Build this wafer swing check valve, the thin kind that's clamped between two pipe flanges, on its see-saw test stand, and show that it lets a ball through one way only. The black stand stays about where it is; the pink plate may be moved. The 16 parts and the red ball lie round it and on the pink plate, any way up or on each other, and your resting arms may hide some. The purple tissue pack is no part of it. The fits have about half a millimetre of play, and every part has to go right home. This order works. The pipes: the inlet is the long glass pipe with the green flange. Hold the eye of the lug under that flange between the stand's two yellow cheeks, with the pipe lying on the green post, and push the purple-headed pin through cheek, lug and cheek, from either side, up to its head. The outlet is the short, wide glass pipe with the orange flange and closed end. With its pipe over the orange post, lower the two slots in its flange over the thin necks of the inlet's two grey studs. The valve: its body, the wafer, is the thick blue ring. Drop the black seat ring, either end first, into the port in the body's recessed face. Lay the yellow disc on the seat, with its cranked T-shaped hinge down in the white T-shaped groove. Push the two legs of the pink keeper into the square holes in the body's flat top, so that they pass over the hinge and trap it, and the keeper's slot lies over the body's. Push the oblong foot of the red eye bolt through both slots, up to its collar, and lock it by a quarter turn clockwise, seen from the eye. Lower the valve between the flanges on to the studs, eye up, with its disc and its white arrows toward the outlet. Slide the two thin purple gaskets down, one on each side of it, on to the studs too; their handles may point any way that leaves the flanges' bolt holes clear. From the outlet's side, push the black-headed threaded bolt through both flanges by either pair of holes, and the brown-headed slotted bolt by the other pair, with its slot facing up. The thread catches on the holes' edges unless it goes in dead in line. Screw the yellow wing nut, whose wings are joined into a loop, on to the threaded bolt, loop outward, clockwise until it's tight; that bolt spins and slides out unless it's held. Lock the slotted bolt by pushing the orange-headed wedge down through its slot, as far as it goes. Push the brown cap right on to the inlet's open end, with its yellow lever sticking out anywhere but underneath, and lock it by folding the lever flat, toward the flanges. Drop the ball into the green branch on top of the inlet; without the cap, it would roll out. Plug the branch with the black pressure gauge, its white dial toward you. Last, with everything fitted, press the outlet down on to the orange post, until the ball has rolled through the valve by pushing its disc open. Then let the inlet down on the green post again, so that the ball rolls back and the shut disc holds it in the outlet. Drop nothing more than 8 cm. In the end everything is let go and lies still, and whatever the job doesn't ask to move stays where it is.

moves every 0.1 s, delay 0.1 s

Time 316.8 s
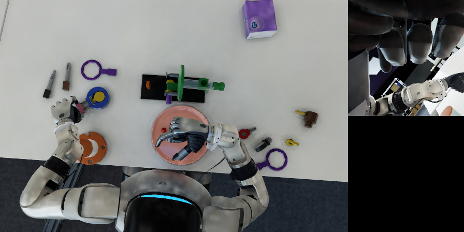C583 R494668250433530433573536443045e553684218 L422720280534591523450497587032e417667220

hold
hold
L498499499498500504490
L496498498495500509490
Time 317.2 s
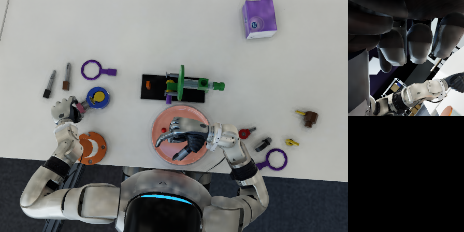C583 R494668250433530433573536443045e553684218 L422720281534591523450497586032e417667220

L497498497495501508490
L498500497497501505490
L499501498
hold
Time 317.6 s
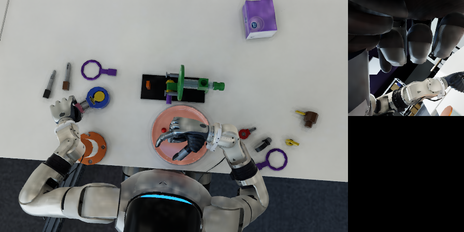C583 R494668250433530433573536443045e553684218 L421719280528594520450497587032e417667222

hold
hold
hold
hold
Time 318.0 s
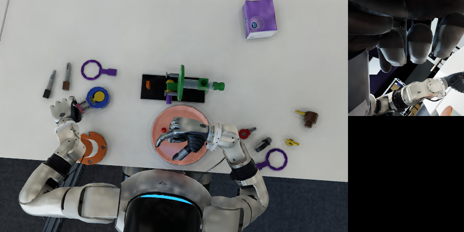C583 R494668250433530433573536443045e553684218 L421719280528594520450497587032e417667222

hold
L501500500
L502500501501502500490
L502500501
L502501502501502499490
